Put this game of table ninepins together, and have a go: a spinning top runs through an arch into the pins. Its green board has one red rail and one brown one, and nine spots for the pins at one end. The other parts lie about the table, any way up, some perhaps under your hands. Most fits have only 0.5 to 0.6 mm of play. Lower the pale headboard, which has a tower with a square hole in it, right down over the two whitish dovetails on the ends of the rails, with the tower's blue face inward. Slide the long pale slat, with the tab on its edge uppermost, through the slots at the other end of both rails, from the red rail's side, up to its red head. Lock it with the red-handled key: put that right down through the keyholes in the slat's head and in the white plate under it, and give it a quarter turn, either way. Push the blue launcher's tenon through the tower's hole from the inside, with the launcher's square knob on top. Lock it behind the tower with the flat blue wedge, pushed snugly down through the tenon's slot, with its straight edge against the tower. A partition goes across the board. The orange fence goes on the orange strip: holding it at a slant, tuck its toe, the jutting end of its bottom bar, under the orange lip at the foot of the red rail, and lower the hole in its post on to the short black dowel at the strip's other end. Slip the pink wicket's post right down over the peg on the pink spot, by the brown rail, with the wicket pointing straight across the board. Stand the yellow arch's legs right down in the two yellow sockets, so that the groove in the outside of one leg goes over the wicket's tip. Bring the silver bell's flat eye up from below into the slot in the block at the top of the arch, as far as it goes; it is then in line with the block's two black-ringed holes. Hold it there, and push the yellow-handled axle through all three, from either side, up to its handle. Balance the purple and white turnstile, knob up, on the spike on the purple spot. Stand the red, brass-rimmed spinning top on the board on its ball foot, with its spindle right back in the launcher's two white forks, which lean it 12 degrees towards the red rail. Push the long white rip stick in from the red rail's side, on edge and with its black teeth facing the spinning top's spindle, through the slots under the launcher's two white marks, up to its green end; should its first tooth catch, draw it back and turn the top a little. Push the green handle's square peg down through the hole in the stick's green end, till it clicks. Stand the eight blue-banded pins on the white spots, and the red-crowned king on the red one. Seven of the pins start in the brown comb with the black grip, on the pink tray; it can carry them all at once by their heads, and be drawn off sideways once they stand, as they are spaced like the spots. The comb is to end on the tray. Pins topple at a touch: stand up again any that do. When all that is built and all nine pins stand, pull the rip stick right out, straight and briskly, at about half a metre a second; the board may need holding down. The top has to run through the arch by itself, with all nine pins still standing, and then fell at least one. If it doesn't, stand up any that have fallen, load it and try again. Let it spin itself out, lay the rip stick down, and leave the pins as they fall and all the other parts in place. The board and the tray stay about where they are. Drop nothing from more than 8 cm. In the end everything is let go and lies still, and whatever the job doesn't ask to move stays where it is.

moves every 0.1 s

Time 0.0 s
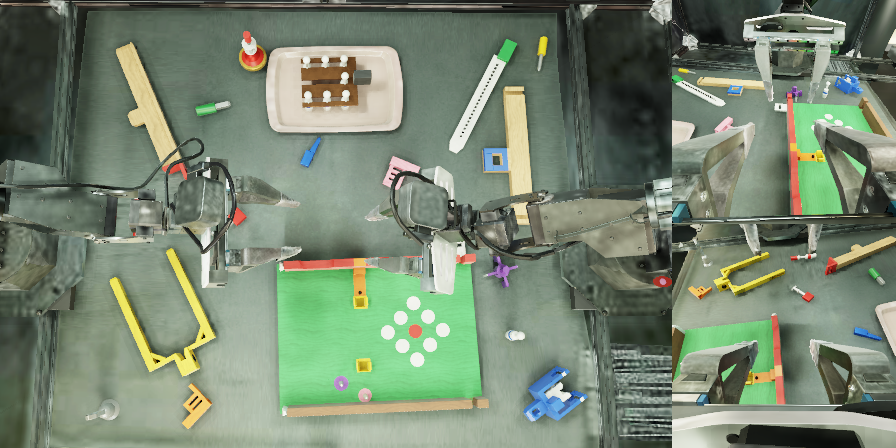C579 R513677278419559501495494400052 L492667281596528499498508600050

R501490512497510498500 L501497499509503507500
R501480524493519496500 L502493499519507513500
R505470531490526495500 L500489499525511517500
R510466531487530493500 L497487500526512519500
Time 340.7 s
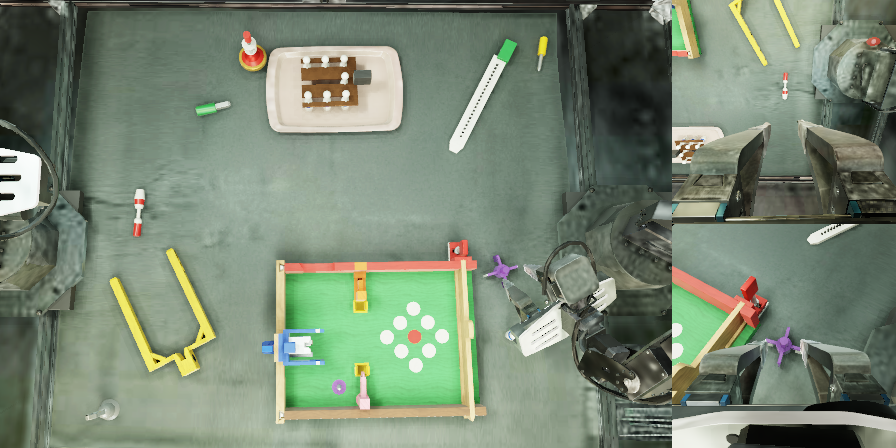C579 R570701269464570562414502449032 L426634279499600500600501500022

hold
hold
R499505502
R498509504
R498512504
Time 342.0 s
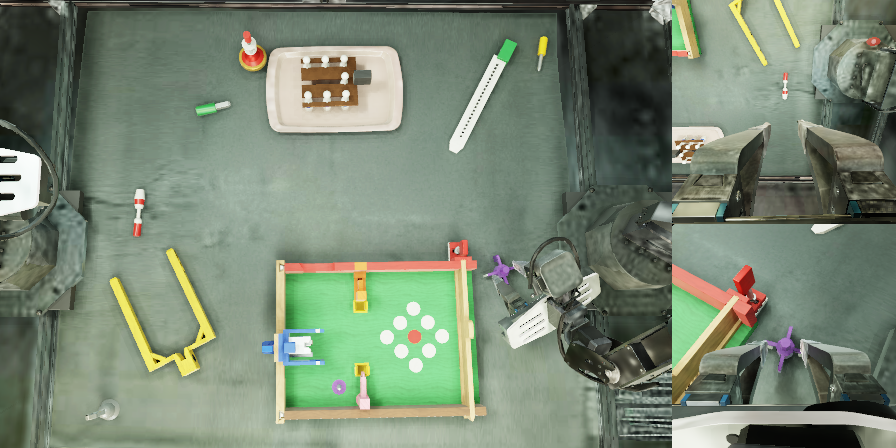C579 R568708271464570561414501448032 L426634279499600500600501500022

hold
hold
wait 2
R500501500500501500467
R500501501500501500467
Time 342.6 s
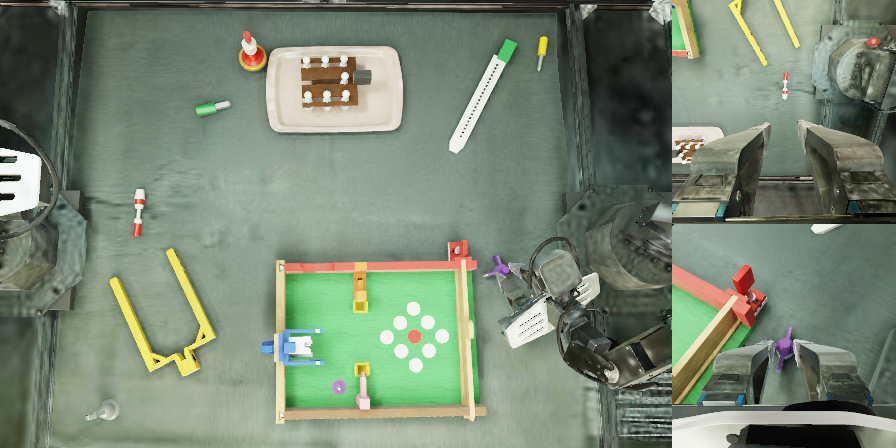C579 R568708271464570562414501448014 L426634279499600500600501500022

R500500500500501500482
R500500500500500500491
R500500500500500500491
R500500500500500500491
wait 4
R497485496498501501491
R494470492496501503491
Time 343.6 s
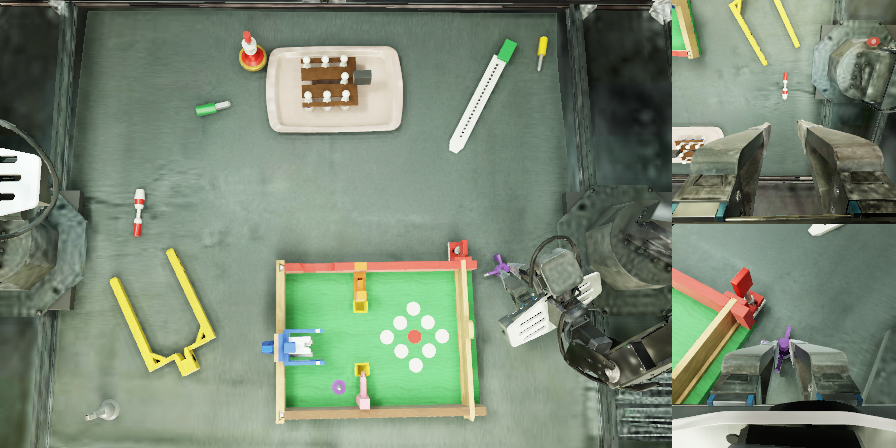C579 R568706271465570562414501449010 L426634279499600500600501500022

R485458483496498502491
R478454476496495501491
R473461473497494500491
R470470472498493499491
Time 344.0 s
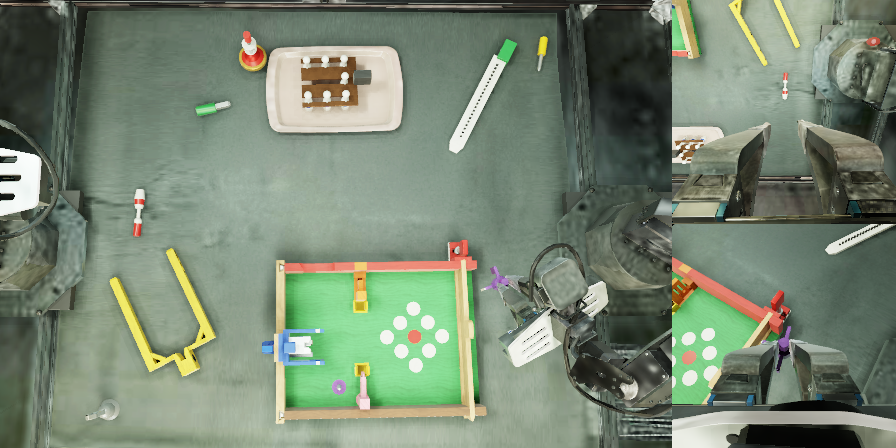C579 R562693264462573557417500445010 L426634279499600500600501500022

R472477474499494499491
R470479474498493500491
R468480472497492501491
R467480472497492501491
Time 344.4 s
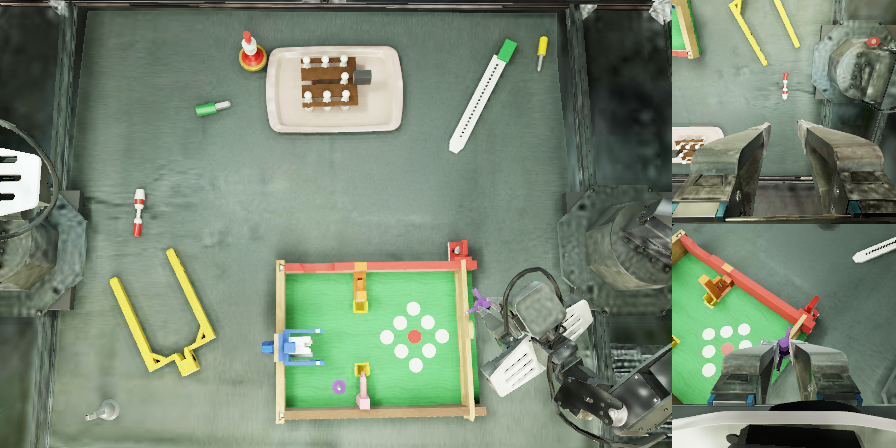C579 R553688256460574553421502438010 L426634279499600500600501500022

R465480472498492501491
R463480472498491502491
R463481473498491503491
R462482474498491503491
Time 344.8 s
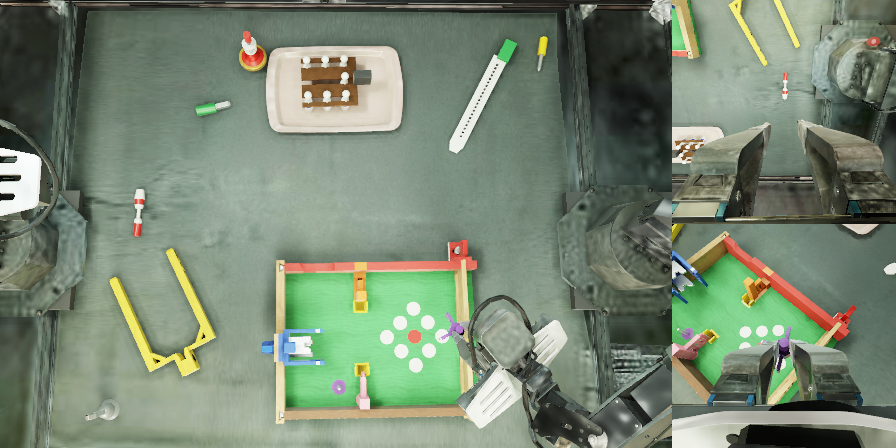C579 R542684248456575549428502431010 L426634279499600500600501500022

R460483474499491503491
R460483475499491503491
R459484476499491504491
R457485476499491505491
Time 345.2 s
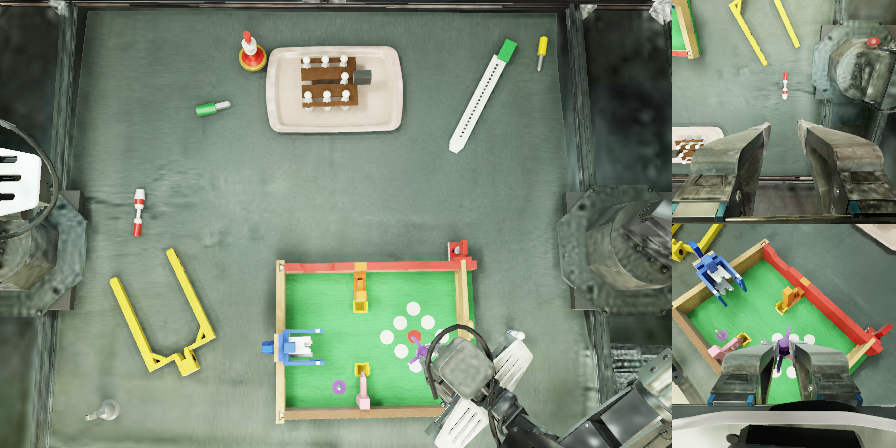C579 R530681241451575545434502424010 L426634279499600500600501500022

R458485477499491505491
R457488478500491505491
R456490478500491505491
R457491479500491505491
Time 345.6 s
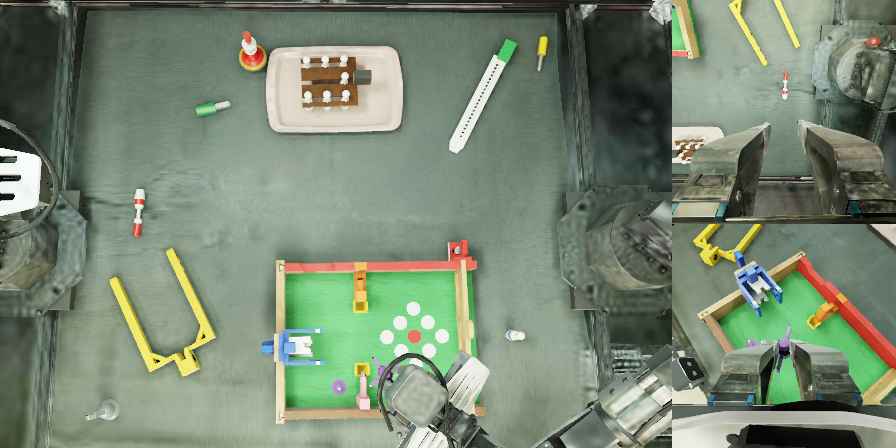C579 R517682234446573541442502419010 L426634279499600500600501500022

R459496480500491506491
R460501481500492506491
R465502484500492505491
R477504489500494504491
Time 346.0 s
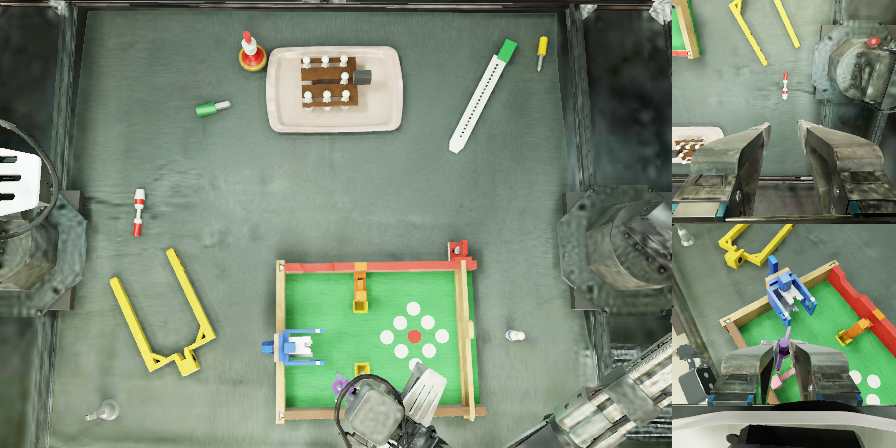C579 R507687230441571538448503414010 L426634279499600500600501500022

R487505492500496503491
R492505493500497502491
R494503494499498502491
R495500495499498503491
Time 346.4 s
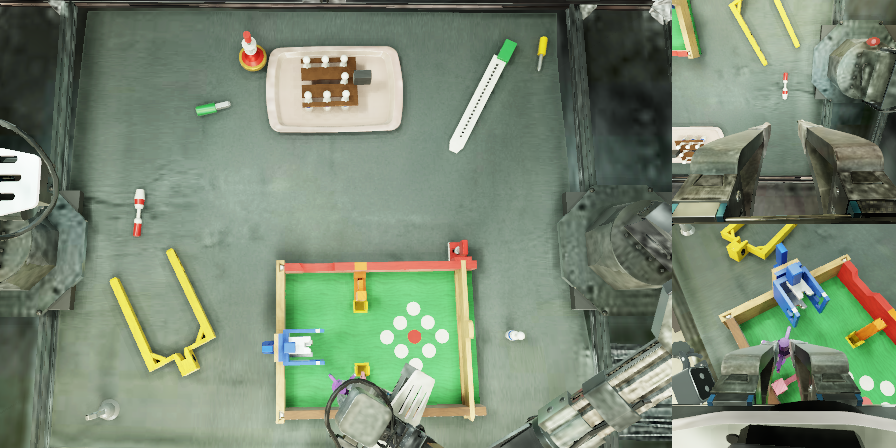C579 R505692229440571537450504413010 L426634279499600500600501500022

R496499496499498503491
R497499497
R497499497
R497499497
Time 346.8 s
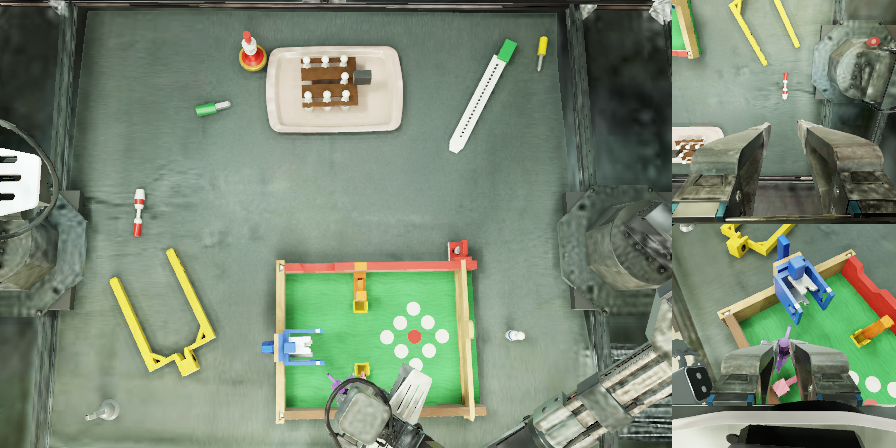C579 R505695229440571537451504413010 L426634279499600500600501500022

R497498497
R496496497
R497494497
R497492497
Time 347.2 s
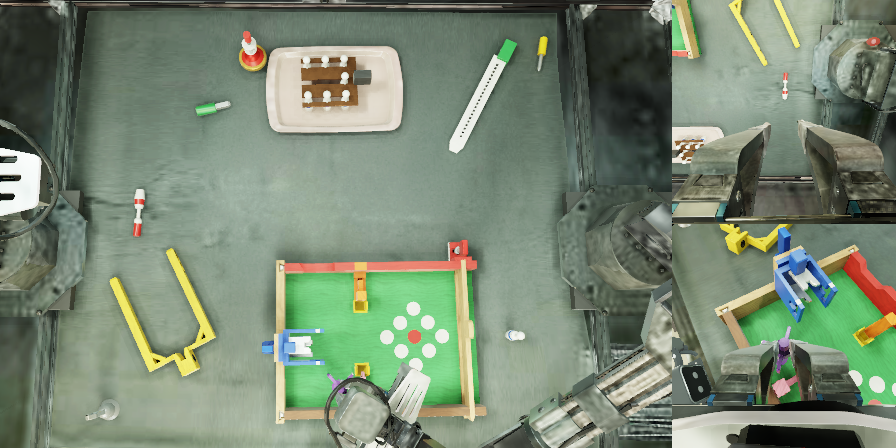C579 R504697229440571537451504413010 L426634279499600500600501500022

R497491497
R497490497
R497490497
R497491497
R498492497
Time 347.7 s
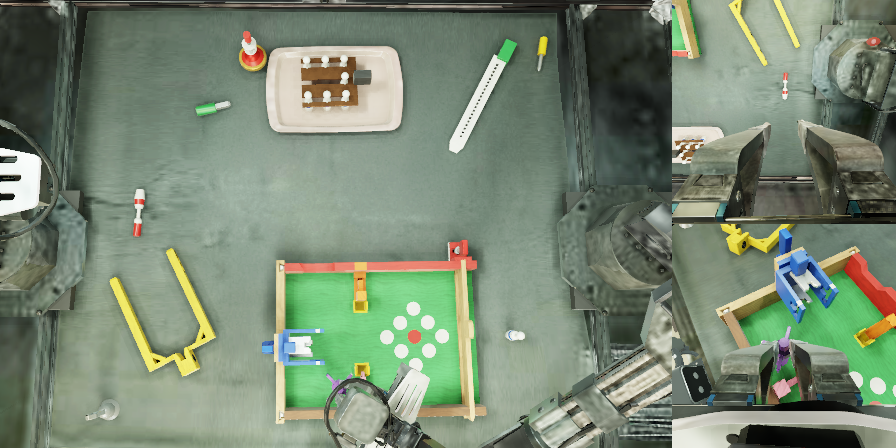C579 R504697229439570537451504413010 L426634279499600500600501500022

R498492498
R499493498
R499496499
R500498498
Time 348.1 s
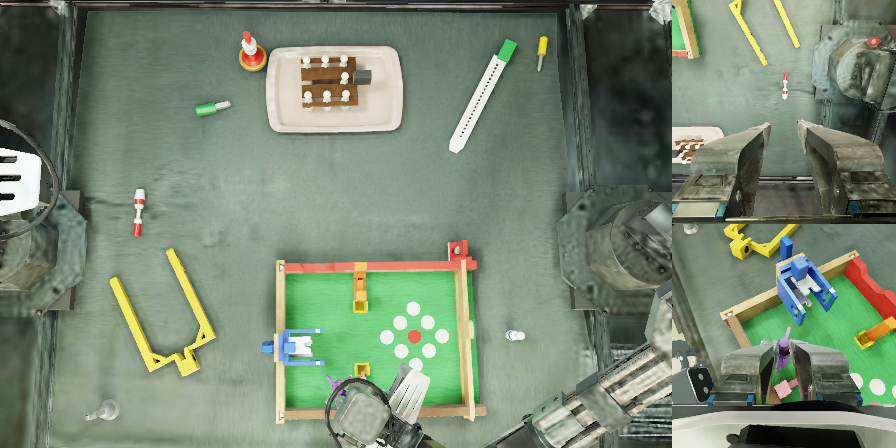C579 R504695228438570536451502413010 L426634279499600500600501500022

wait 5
R501501498
R501502495499500501491
R502502495
R502504496
R501506498500500500491
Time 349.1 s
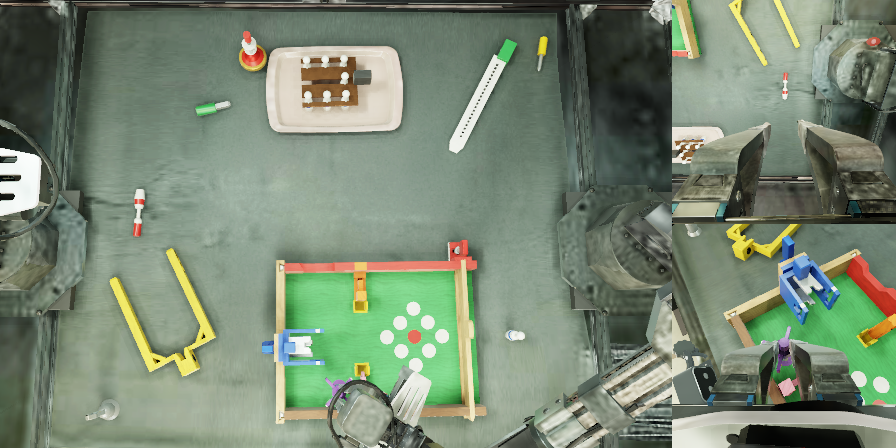C579 R504695227438570535451500413010 L426634279499600500600501500022

R501507499
R501509499
R502510499
R502511500
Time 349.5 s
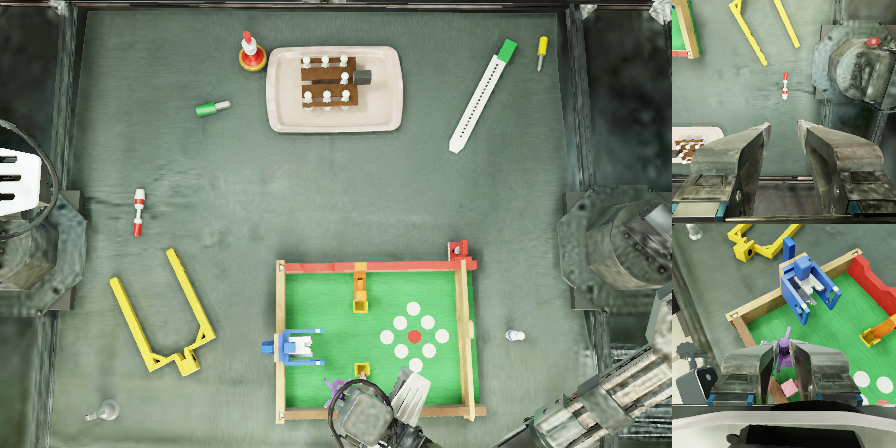C579 R504695227437569535450499413010 L426634279499600500600501500022

R502510500
R502510500
R502509500
R503509500
R502507500
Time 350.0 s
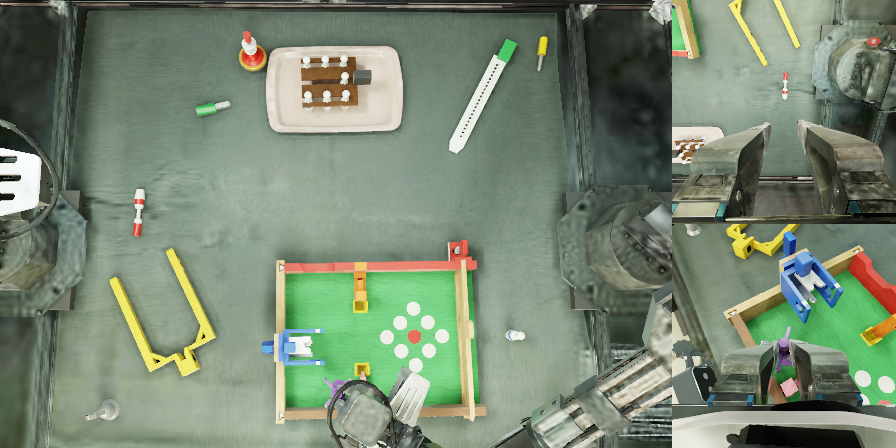C579 R504697227437569535451500413010 L426634279499600500600501500022

R502505501
R502504501
R502503501
R501503501
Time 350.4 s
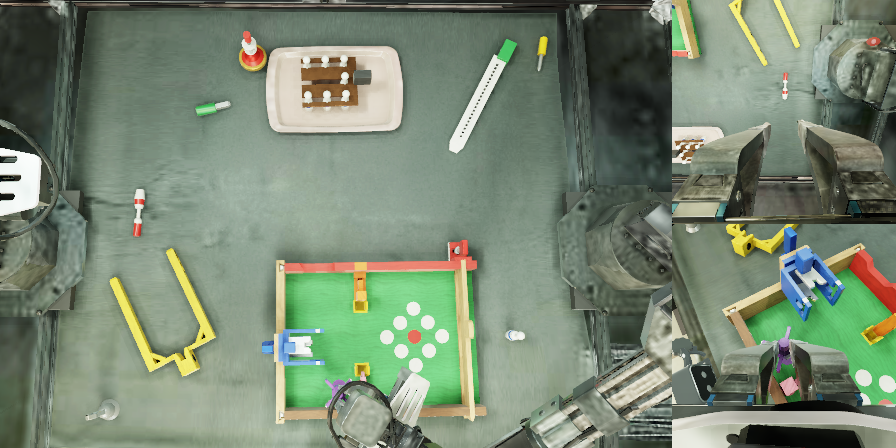C579 R504698227438570535451500413010 L426634279499600500600501500022

R501502501
R501503501
R501504500
R500505500
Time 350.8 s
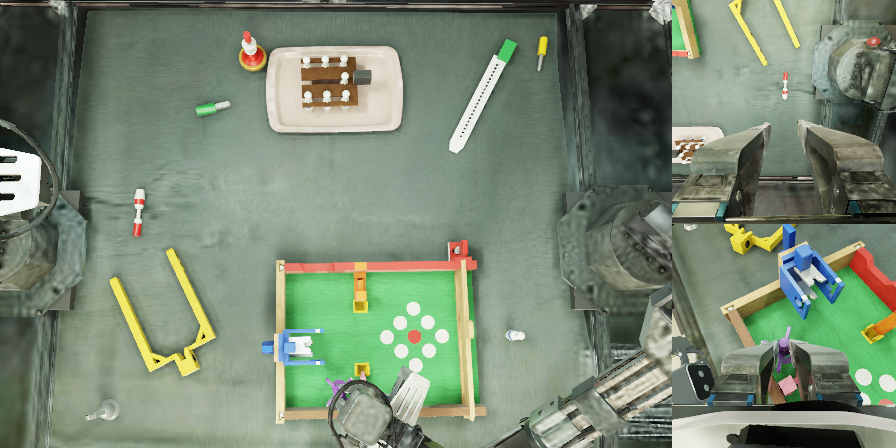C579 R504699227438570536451500413010 L426634279499600500600501500022

R500506500
R500505500
R500505500
R500505500
